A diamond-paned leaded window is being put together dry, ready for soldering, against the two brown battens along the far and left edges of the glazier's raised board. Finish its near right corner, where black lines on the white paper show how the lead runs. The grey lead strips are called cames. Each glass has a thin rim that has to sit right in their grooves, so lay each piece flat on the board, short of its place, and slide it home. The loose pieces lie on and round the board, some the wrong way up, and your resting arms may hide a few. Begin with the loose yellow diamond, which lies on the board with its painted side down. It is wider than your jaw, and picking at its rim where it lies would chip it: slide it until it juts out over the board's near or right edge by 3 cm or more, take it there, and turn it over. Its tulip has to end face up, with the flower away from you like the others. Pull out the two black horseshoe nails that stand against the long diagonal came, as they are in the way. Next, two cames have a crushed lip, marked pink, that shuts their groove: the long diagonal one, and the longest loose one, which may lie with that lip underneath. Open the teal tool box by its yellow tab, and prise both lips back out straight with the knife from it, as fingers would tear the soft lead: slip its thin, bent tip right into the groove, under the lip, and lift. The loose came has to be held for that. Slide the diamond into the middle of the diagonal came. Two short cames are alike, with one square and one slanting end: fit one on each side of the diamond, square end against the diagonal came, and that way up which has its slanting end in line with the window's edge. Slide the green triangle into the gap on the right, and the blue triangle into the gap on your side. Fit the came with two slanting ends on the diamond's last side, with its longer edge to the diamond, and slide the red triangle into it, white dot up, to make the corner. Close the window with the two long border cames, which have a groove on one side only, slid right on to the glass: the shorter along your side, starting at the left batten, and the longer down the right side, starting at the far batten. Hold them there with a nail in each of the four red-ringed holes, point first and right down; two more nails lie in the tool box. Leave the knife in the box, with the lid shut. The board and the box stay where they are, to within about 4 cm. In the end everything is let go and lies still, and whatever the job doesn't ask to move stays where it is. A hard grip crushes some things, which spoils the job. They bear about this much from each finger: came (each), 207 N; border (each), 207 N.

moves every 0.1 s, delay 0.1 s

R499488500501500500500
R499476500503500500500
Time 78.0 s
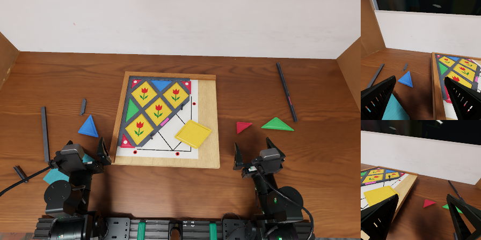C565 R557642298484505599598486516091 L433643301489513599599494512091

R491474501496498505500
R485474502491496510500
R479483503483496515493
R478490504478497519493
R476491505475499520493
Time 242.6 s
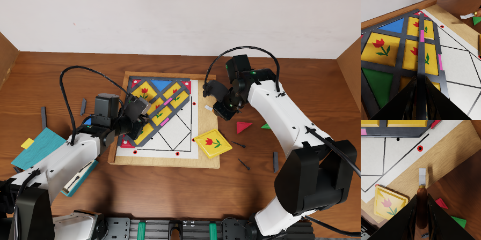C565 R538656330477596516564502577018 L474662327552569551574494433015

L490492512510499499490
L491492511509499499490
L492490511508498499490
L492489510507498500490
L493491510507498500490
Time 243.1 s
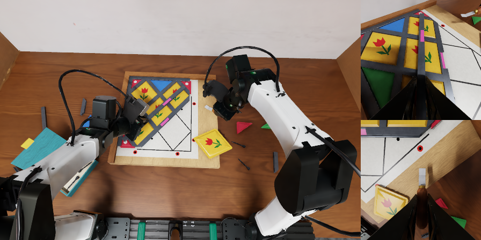C565 R538656330477596516564502577018 L474664327553567552573495432015

L493494511507498500490
L493497510507498500490
L493498510506498500490
L492499509506498500490
L493499508505498501490
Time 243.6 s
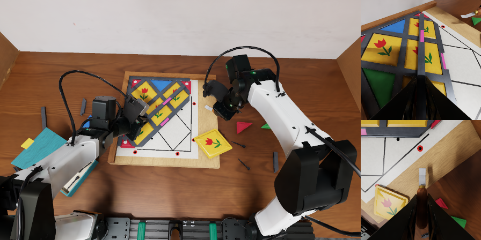C565 R538656330477596516564502577018 L474664328553566553573495432015

L493499507505498501490
L493498507505498501490
L492498507505498501490
L493498507505498501490
L493498507505498501490
L493498507505498501490
L496496504505498501514
L500495500504498501500
L500495500504498501500
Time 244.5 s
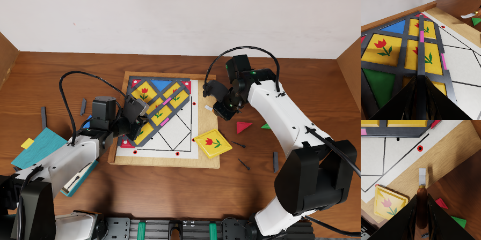C565 R538656330477596516564502577018 L474664327554565553573495432021

L495495504505496502490
L494495505505496501509
L495495504504497501514
L495495504504497501510
L493495506504496502500
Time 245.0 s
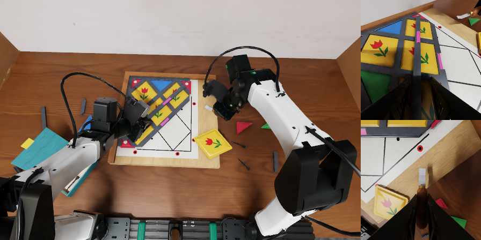C565 R538656330477596516564502577018 L475664326555565553572495431035

L492495507504496502500
L492495507504495502500
L492486507507495501500
L492478507510495501500
L492470507513495500500
L493461508516496499500
L496462510515497498500
L498464512514498498500
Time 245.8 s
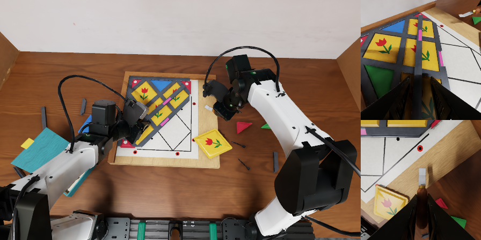C565 R538656330478596516564502577018 L474662325552564556574498433036

L499470511512499498500
L499471511511499498500
L499471511511499498500
L499471511512499498500
L500474510510499498500
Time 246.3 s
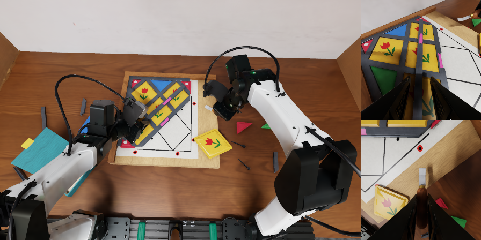C565 R538656330478596516564502577018 L473660326552562559574501433036

L500484506506500499500
L500492504503500499500
L500494504
L500495503
L500496502
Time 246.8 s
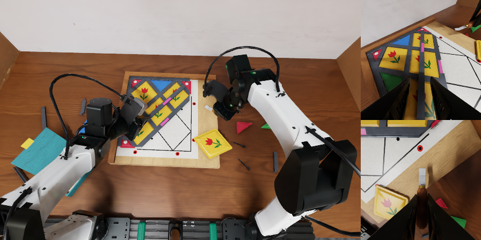C565 R538656330478596516564502577018 L474655327552558563575504434036

L500496502
L500496502
L500496502
L500496502
L500497502
L500498501
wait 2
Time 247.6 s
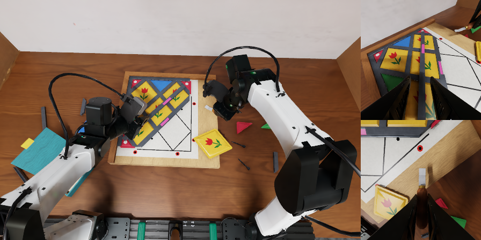C565 R538656330478596516564502577018 L474654328553557563575504433036

hold
R487496493501500501490
R474493486
R464488480503501501490
R469483487505501502490
R469480487506503503490
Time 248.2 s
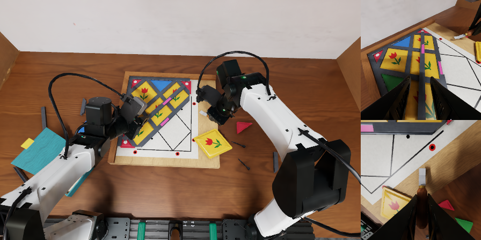C565 R531658326478597513562504578018 L474654328553557563574504433036

R467483486507503504490
R460486480506503504490
R469486485505502504490
R471488486505504504490
R469491486505504504490
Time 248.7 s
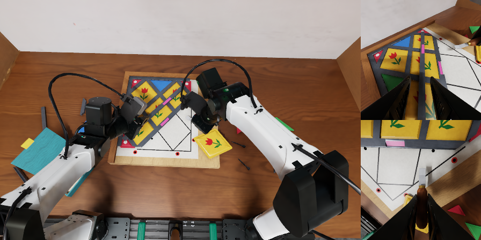C565 R519657319476596516563502578018 L474654328553557563574504433036

R466492483505503504490
R470491485505503505490
R477493490505503505490
R482494493505503505490
R484495493505502504490
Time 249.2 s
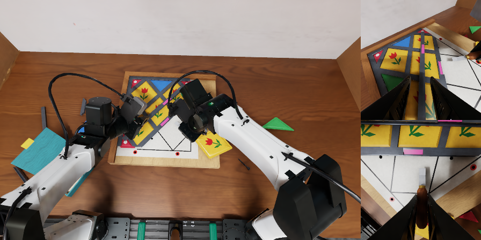C565 R509659314474595518564503577018 L474654328553557563574504433036

R485493493504502504490
R486491495505502504490
R489489498505501504490
R492490499505501504490
R493492500505501504490
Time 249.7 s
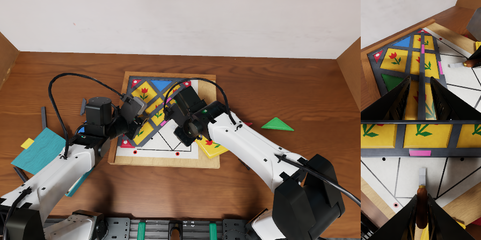C565 R506662312473594519565503576018 L474654328553557563574504433036

R492493500505500504490
R492493500505500504490
R493491500505500504490
R493489499504500503490
R494488498503500503490
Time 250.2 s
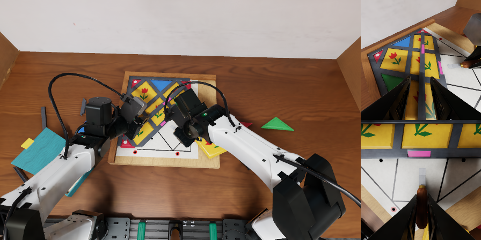C565 R506664313471593522565502576018 L474654328553557563574504433036

R494488498503500503490
R494488499503500503490
R494488499503500503490
R494489499503500503490
R496492500503500502490
R498496500
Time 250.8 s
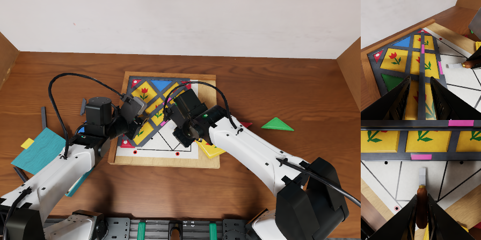C565 R504662312470592524565502576018 L474654328553557563574504433036

hold
hold
hold
R499504501
R498506502
R498508502
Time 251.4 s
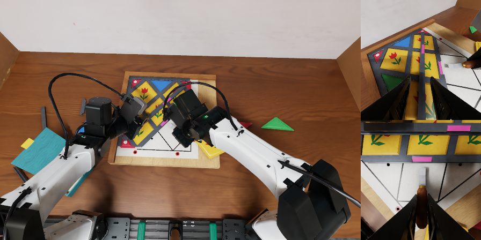C565 R504662312469592525565502576018 L474654328553557563574504433036

R498510502
R498513501
R498516500
R499516500
R501515499497500498490
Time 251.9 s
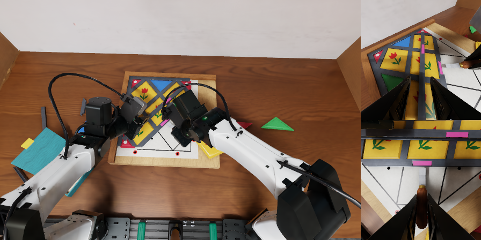C565 R502662314467590527565501576018 L474654328553557563574504433036

R501514499497500498490
R501513499497500498490
R501511500497500498490
R501512499497500498490
R501509500
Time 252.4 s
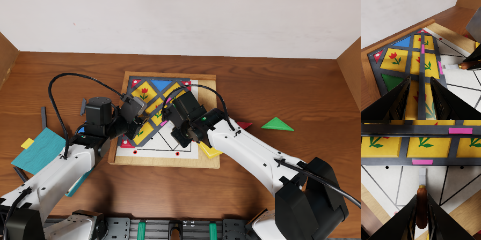C565 R502664313468591526565501576018 L474654328553557563574504433036

R501505500
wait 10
R499499500
R499496501
R497496503
R494497505
R495497505
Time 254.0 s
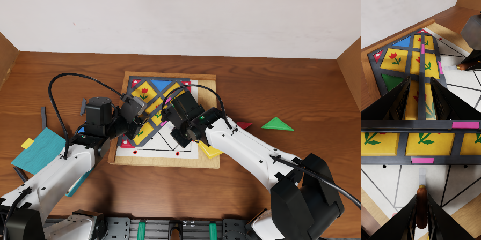C565 R502665314469592525565502576018 L474654328553557563574504433036

R495497505
R494498505
R494497504
R494498504501500502490
R493499505503500503490
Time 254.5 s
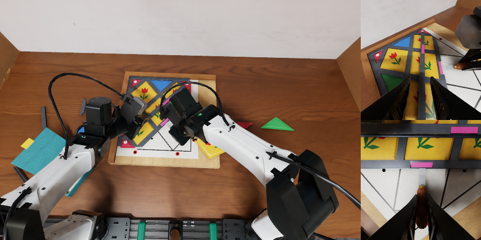C565 R501665315469592524565502576018 L474654328553557563574504433036

R492499505504500504490
R494500503503500504490
R494500503503500504490
R494499503502500503490
R494499503502500503490
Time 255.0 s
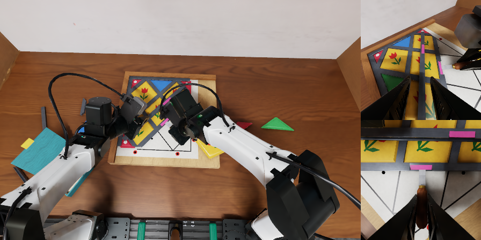C565 R501665316467591527565501576018 L474654328553557563574504433036

R494499503502500503490
R494499503502500503490
R494499503502500503490
R494499503502500503490
R494499503502500503490
R495496502500500501490
R495494502498500499490
R494491503497500497490
R494489503496500496490
R494487503497500496490
R494486502497500496490
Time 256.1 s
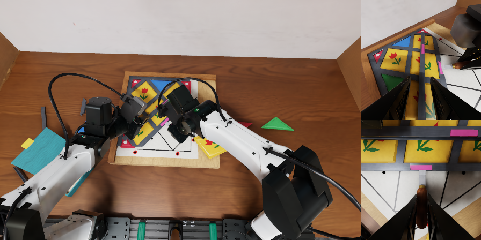C565 R500664316472594521565502576018 L474654328553557563574504433036

R494484502497500496490
R494483502498500496490
R494485503
R495486504
R496487503
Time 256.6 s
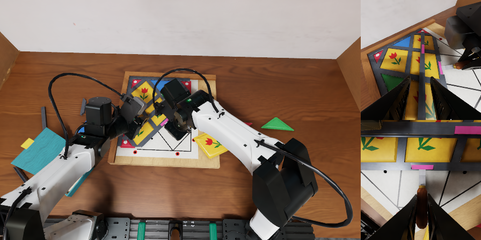C565 R500663316479597515565503576018 L474654328553557563574504433036

R496487503503501502490
R496487503503501502490
R496487503
R496487503
R496488503
R496490503
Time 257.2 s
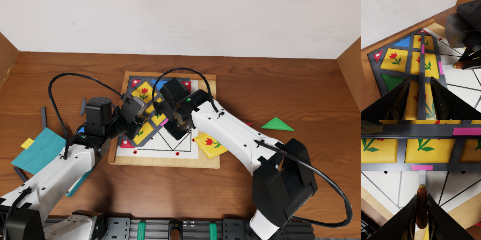C565 R500662316479597515565502576018 L474654328553557563574504433036

R497491503
R497491503
R497492503
R497492503
R497492503
R498492503
R498492503
R499495501 L492495491493490500500
R501498500 L483490482485480501500
R503500498 L477484478483472501506
R504503497 L474480482485468502506
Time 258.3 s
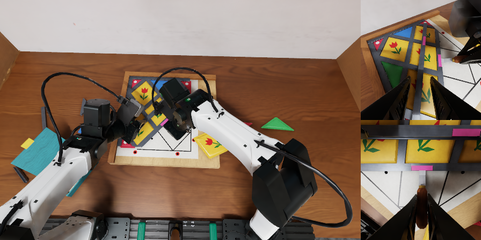C565 R500662316479597516566502576018 L469653322543567560583497445039

R508503494 L473487480486465503505
R511503491 L470493479486462505500
R514502488 L468494478489460506500
R517502485 L466494478491459507500
R517504484 L474494488496469506500
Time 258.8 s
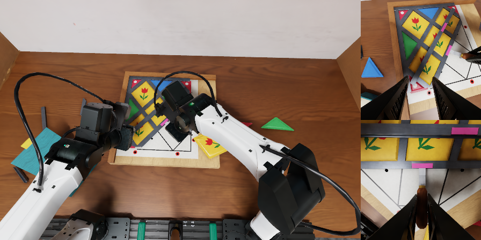C565 R500659315476595520566500576018 L460650311516582555598494480043

R523519478493499495490 L483494498500480504500
R522533479490499493490 L491496502502489502500
R519535482489499492490 L496499500501495502500
R518527484490499493490 L498500500500497502500
R518519484491500494490
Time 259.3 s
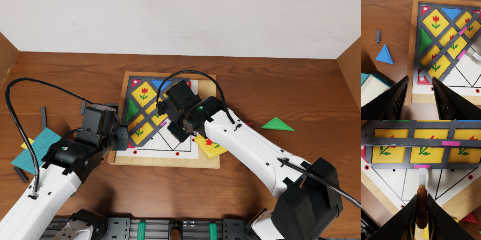C565 R501655314473593524565499576018 L455649310502583556600497501043

R517513486491500494490
R515507488492500495490
R512509492494500496490
R511512494494500496490
R512517493494500496490
